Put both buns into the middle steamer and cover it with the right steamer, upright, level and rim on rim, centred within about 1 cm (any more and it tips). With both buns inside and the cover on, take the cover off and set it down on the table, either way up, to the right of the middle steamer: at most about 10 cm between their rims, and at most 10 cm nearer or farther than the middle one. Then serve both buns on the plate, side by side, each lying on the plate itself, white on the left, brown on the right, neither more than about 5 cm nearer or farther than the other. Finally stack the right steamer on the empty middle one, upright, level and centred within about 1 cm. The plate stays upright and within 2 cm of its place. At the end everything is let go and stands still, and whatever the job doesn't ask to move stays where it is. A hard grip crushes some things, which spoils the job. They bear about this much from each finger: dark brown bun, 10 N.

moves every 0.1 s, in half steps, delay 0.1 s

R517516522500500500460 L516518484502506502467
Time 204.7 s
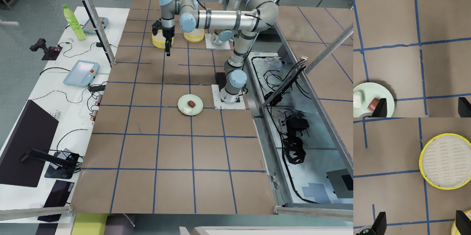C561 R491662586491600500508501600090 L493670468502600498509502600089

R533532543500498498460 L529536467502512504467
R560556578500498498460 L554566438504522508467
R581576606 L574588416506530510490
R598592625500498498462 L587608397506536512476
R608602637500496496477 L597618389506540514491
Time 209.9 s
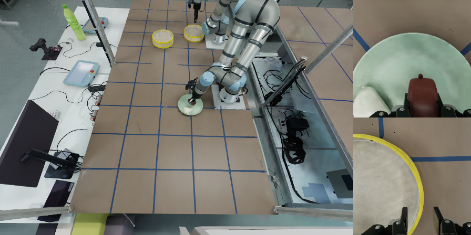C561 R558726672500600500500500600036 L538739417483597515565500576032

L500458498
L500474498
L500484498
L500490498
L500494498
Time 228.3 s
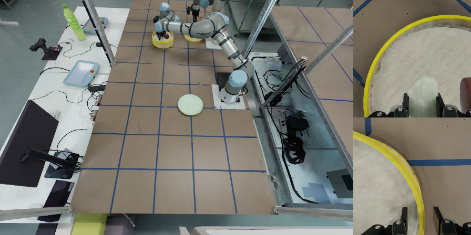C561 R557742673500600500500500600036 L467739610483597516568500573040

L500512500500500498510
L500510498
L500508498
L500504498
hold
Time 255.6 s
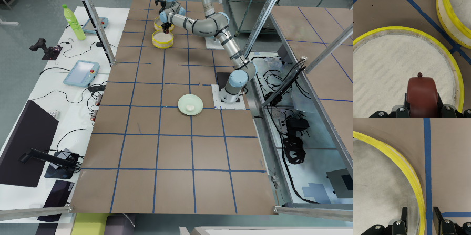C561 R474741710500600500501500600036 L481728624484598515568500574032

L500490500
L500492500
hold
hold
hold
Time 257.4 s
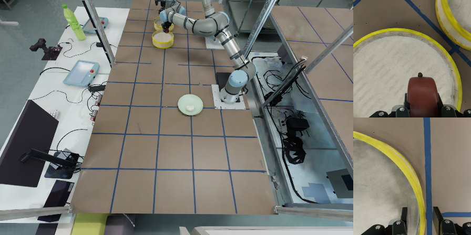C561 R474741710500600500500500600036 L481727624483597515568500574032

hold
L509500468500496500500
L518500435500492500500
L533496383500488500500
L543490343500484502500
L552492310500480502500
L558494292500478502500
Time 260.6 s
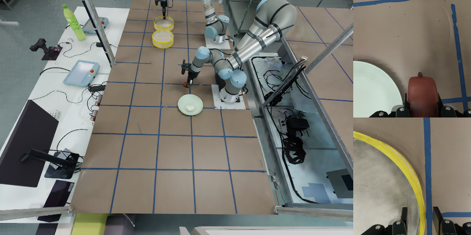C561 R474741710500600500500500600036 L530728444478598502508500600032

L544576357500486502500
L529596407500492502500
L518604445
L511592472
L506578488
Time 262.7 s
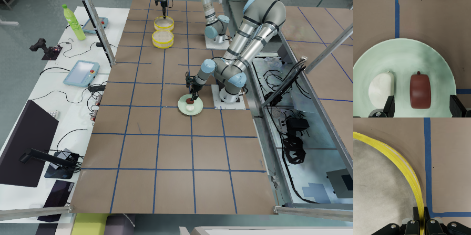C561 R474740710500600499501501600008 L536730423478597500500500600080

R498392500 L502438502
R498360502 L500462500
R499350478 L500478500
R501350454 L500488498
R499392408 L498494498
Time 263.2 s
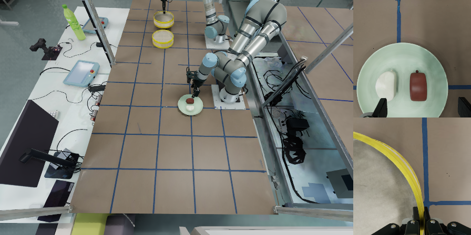C561 R474725709500600499500501600008 L536721423478597500500500600089

R500434368 L498496498
R499470338
R501496318
R500508310
R500514306
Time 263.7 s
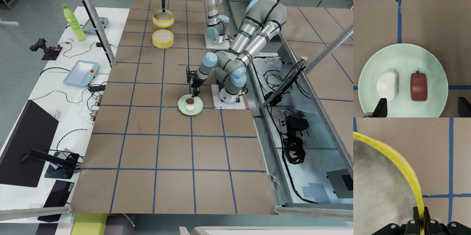C561 R474715690500600499500501600008 L536720423477597500500500600089

R502518304
R502520304
R503518318
R501516330
R502514364
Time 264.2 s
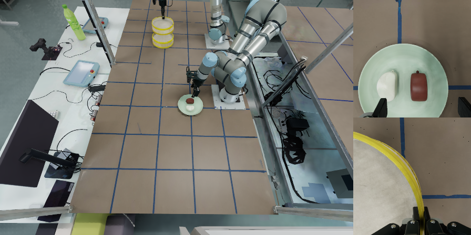C561 R474718661500600499500501600008 L536720423477597500500500600089

R501510392
R502506430
R501504458
R501502478
R500500490
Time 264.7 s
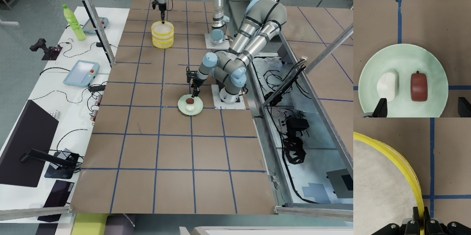C561 R474719645500600499500501600008 L536720423477597500500500600089

R500500494
hold
hold
hold
hold
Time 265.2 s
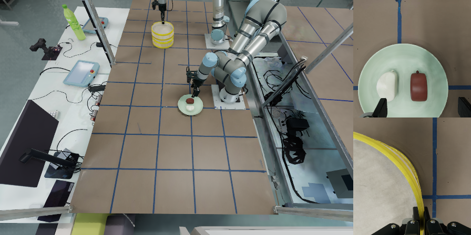C561 R474719644500600500500500600008 L536721423477597500500500600089

R502510500
R502520498
R502528498
R502532498
R502532498
R502528500
R502522500
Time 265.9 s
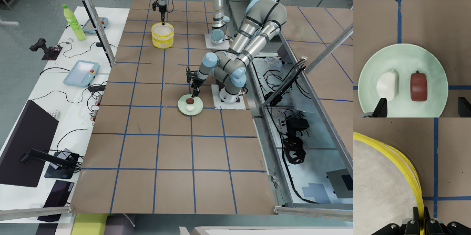C561 R474722644500600500500500600008 L536721423478597500500500600089

R500518500
R500512500500500498528
R500508500500500498528
R500506500500500498528
R500504500500500498528
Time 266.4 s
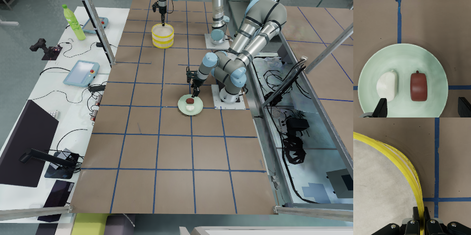C561 R474724644500600500501500600014 L536721423478597500500500600089

R500504500500500500516
hold
hold
hold
hold
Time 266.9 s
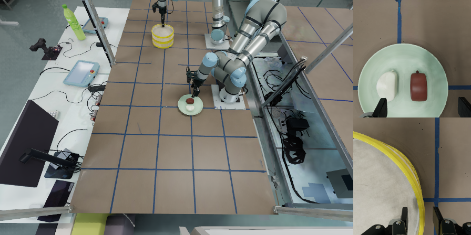C561 R474725644500600500501500600036 L536721423478597500500500600089

hold
hold
R500472500500500500540
R500446500500500500540
R500412514500500500540
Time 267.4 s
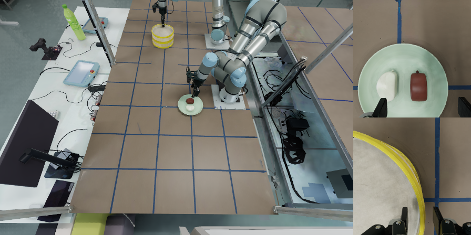C561 R474725644500600500501500600036 L536721423478597500500500600089

R499386528500500500540
R500394554500500500538
R500408574500500500523
R500432574500500500513
R500450568500500500513
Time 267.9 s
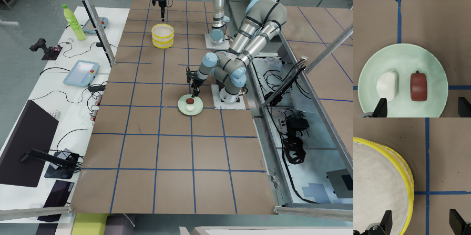C561 R474711649500600500500500600082 L536721423478597500500500600089

R500466550
R499478532
R499486518
R498492510
R500494504
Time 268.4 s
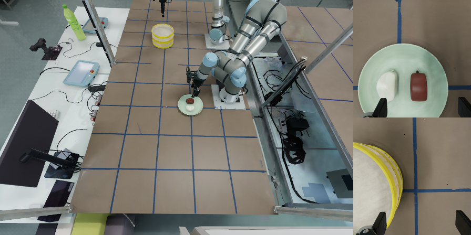C561 R474707656501600499500501600089 L536721423478597500500500600089

R500496502
hold
hold
hold
hold
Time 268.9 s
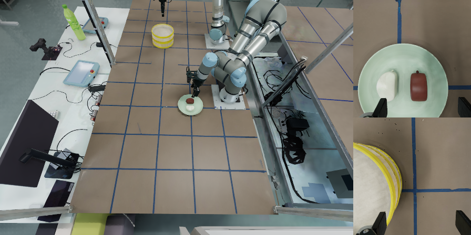C561 R474706657501600500500500600089 L536721423478597500500500600089

hold
hold
hold
hold
hold
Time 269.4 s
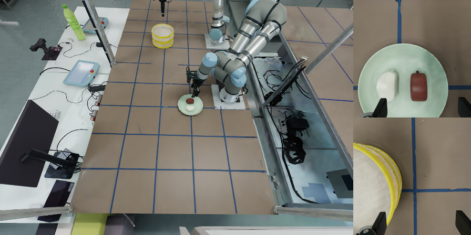C561 R474706657500600500500500600089 L536721423478597500500500600089

hold
hold
hold
hold
hold
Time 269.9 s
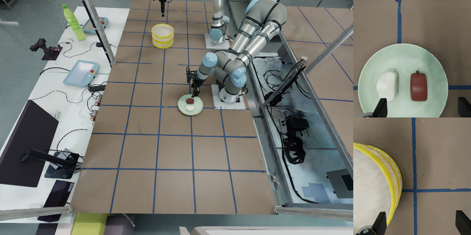C561 R474706656500600500500500600089 L536721423478597500500500600089

done
